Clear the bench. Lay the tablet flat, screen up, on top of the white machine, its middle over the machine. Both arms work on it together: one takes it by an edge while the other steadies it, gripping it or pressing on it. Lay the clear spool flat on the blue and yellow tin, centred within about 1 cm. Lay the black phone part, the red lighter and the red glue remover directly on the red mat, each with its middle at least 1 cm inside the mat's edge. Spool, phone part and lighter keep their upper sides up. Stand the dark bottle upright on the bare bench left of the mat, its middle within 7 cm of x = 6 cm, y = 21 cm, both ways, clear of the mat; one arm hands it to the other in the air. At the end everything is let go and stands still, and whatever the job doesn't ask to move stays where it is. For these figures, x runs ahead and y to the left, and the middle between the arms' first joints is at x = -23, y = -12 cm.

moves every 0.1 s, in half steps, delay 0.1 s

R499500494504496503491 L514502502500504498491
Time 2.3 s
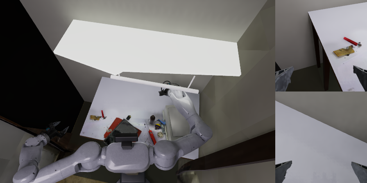C561 R559805422481582554595502530078e601747313 L363802343536556575589503455079e378716249

R498500489505494505491 L528504505500508498492
R498508473507484507495 L563510513499518496495
R494508462510474512500 L588514519499524492500
R500512439507462507500 L612514523502528490500
R499512423506452503500 L622518523502532490500
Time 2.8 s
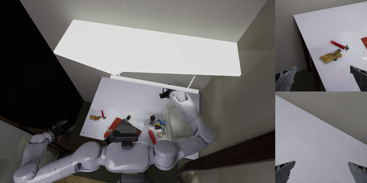C561 R555805415462575554586506551070e604744307 L380804347550554568581500441071e376718253

R500510417504448501500 L628518522500532490500
R500508415502446498500 L628516522501530492500
R500504417500446498500 L628514522501530492500
R500500419501446496500 L628514522502530490500
R499500421503446494500 L628514522503526492500
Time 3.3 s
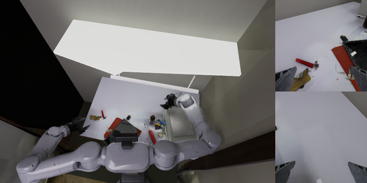C561 R553806392440574530549504587070e608739300 L412808352570548552562495421071e373723263

R499500423503446494500 L628514520503524494500
R494504426503446494500 L631512516503524494500
R490508427507448497500 L629512518505524495500
R484516440504454499500 L625512517505520497500
R482524452501458496500 L619510514505518497500
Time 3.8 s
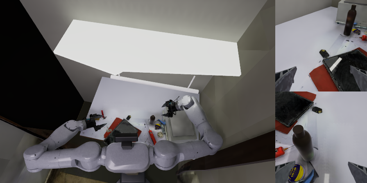C561 R551808373435576502502499600070e608738300 L444812358580544540546497411071e371731277

R478522474500466498500 L602506509507516497500
R480516488498474500500 L582506508506512499500
R487512496498482500500 L554504505502506500500
R488510498500488502500 L534504502
R494506499 L516502501
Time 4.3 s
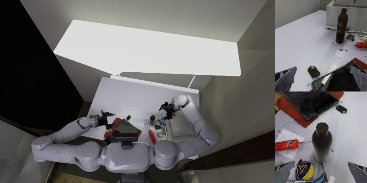C561 R547812369437577488480499598070e606741305 L462814360584543535538500408071e372737288

L506500499
hold
hold
R489506496
R476512496
R453532490
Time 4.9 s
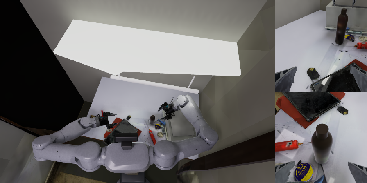C561 R545813369437577487480499598070e605743306 L462814360584542534538500408071e372737289

R436550485
R438556481
R448552483
R466538488
R477524490
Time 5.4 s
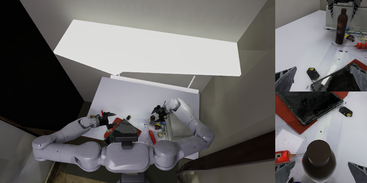C561 R532825366437577487479499598070e603747309 L462814360584543534538500408071e372737289

R490512496
R496504497
hold
hold
R500502500500500500460
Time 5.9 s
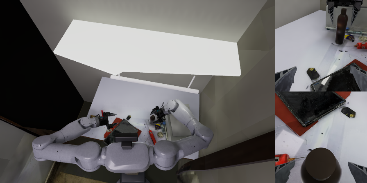C561 R531826366437576487479500598070e602748310 L462814360584543534538500408071e372737289

R500502500500500500460
R500502500500500500460
R500500500500500500464
R500500500500500500474
R500500500500500500475
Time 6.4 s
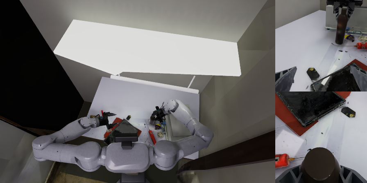C561 R531826366437576487479500598026e602748310 L462814360584543534538500408071e372737289

R500500500500500500475
R498486500
R498470500
R464448506500512500490
R433436513502524500490
R396454513504530501490
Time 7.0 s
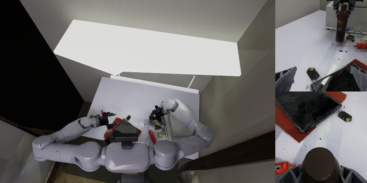C561 R524818367436577492489501599026e602748310 L462814360584543534538500408071e372737289

R380478514502536500490
R367486506500536502490 L513506504
R367488504499534504490 L527512509
R387488499501526504490 L552524517
R405490498502522502490 L571534524
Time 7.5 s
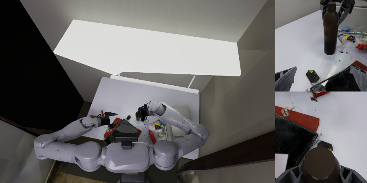C561 R495816371438577515524500597026e597754315 L468816363583543535539500408071e374741294

R435490499500514502490 L583538524
R454490496499506504490 L585538527
R480494501 L577536525
R490496498 L571532522
R498496502e503486509 L550522517
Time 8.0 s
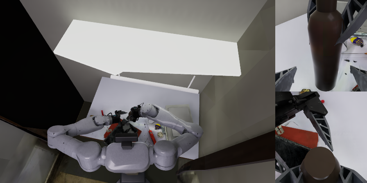C561 R486815371439577520531500595026e592760318 L487825370584543534538500408071e381750309

R498496502e502482511 L533512510
R503494505 L513506508
R501494504 L504502503
hold
hold
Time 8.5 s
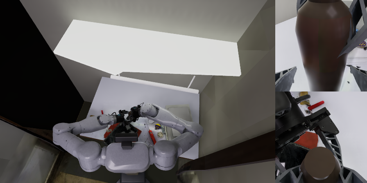C561 R486815371439577520531500595026e592758319 L492827371584542534538500407071e385753313

hold
hold
hold
hold
hold
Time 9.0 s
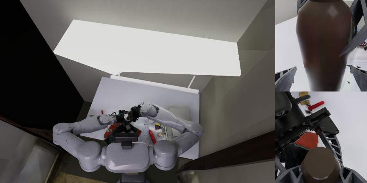C561 R486814371439577520531500595026e593758319 L492827371584542534538500407071e385753313

L500502500500502500460
L500500500500502500460
L500500502502500500460
L500500500502500500464
L502498498500500500466
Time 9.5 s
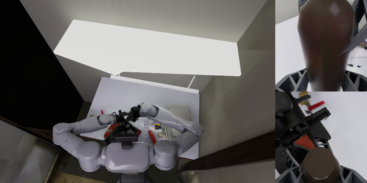C561 R486814371439577520531500595026e593758319 L491827371584543534538500407035e385753313

L502498498500502500467
L502498500500502498467
L502498500
hold
hold
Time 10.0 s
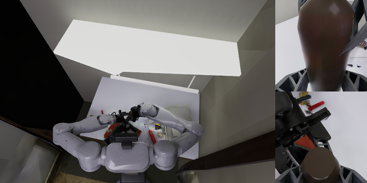C561 R486814371439577520531500595026e593758319 L491827371584542534537500407035e385753313

hold
R500500500500500500540
R500500500500500500540
R500500500500500500537
R500500500500500500516
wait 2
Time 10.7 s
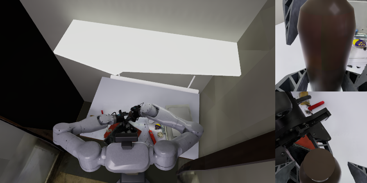C561 R486814371439577520531500595069e593757319 L492827371584542534537500407035e385753313

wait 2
R504496499500496498500
R509490497501490496500
R519480495503480492500 L482502499500496502490
R528472493506472489500 L468502499500494502490
R521486485505462483500 L432502493500488500490
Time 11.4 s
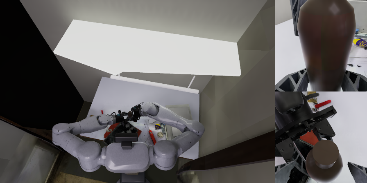C561 R489811368440579512517497599069e592754322 L488827371583542536539500408035e382751310

R511506473506452479500 L405502486500482500490
R487532469506448479500 L380508478498478502490
R475550469506448479500 L373504472500476502490
R467556466506446479500e436484566 L368506467500474502490
R469556466508446479500e428484563 L368506465498476500490
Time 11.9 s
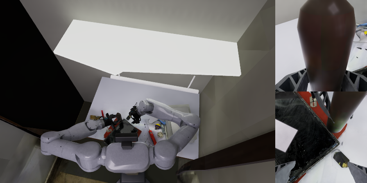C561 R487820360456589492470494595069e584748333 L460827366575541551556501417035e374743294

R474556473510446477500 L368508465498476502490
R478556474510448477500 L365510469497474504490
R483552481510456477500 L366508467498474502490
R488550488510460479500 L366508467498474502490
R493540493507468483500 L372518468498478502490
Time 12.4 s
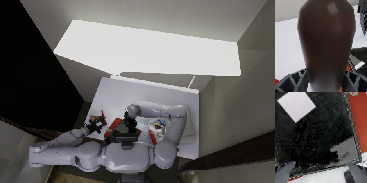C561 R483834355480597486432496573069e567746344 L427827358563541566573500431035e371735280

R497532495504476487500 L379524469500480502490
R498522500503484492500 L411544477497488504490
R500516500501490494500 L442558484
R502508498501494496500 L477548494
L491536494
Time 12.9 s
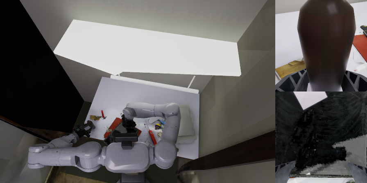C561 R483840355489598487423500563069e559746348 L407836354556542571578500438035e371735279

L498518498
L498508498
L500502500
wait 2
R500502500 L500502498500498500529
R500506500 L500502498500498500529
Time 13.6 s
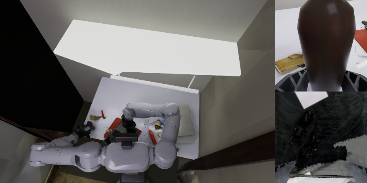C561 R483840355489599487422500563069e559746348 L406838354556542572579500439039e371737281

R500510502 L503502496500500500523
R500512500 L502500498500500500505
R500510498
R500508498
R500510498
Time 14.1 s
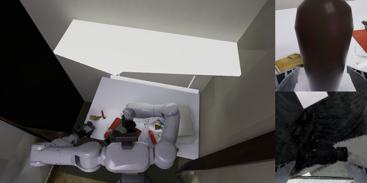C561 R483842355489599487422500563069e558747348 L407839354556542571579500439062e371737281

R500510498
R500510498
R500508500
R500510500
R500510498
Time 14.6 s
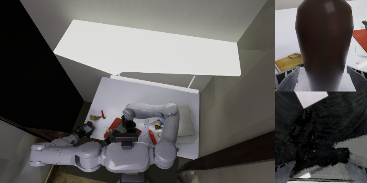C561 R483844355489599487422500563069e558748347 L407839354556542572579500439062e371737281

R500508498
R500508498
R500510500
R500508498
R500506498
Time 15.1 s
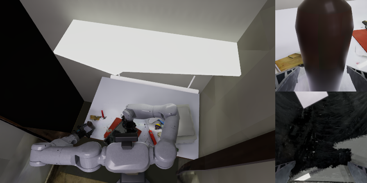C561 R483845355489599487422500563069e557749347 L407839354555542572579500439062e371737281

R500508498
R500508500
R500508500
R500508500
R500508498
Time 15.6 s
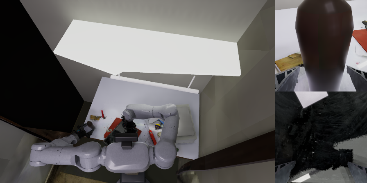C561 R483846355489599487422500563069e557749347 L407839354555542572579500439062e371737281

R500500500
hold
R500498500
hold
R500502500 L492494488495498493500
R500504500 L484486477490496486500
L473480445477494478500
L469474418467494468500
